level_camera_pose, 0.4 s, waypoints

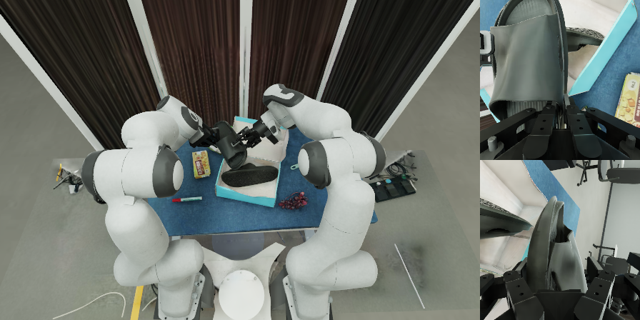R -10 946 664, -78 51 -37, -45 -86 -23, 68. L -108 971 697, 54 84 4, -78 51 -35, 6. Camera 1164, 0 85 53, 100 0 0
R497736416422551463455414477068 L473743424554584504422551465006

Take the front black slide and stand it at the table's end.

R497736415423550461455413478068 L474742426555583504423553465000
